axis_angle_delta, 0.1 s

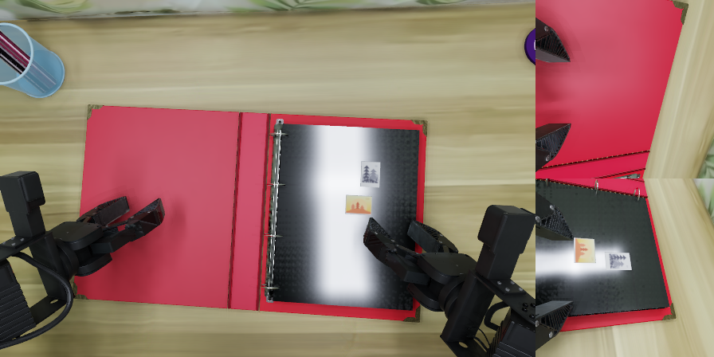R 272 -169 53, 46 31 -83, -5 -92 -38, 70. L 305 221 32, 43 -41 -81, -5 -90 43, 71. Camera 308 -8 720, 6 4 -100, 0 -100 -4

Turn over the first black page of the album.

right position: -0.1 -1.5 -0.3; rotation: -0.58 0.50 -0.64 0.3; gripper: 7.0
left position: -0.4 0.1 -0.3; rotation: 0.51 0.82 -0.24 0.4; gripper: 7.0
